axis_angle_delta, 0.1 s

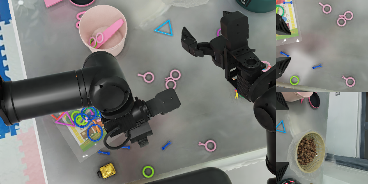R 483 -230 226, 80 13 -58, 15 -99 -1, 108. L 263 3 129, 4 -3 -100, -99 -16 -3, 51. Camera 154 27 1110, 20 -5 -98, -25 -97 0

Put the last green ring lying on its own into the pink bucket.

left position: -6.3 -0.1 -2.5; rotation: 0.37 0.18 -0.91 3.3; gripper: 5.2
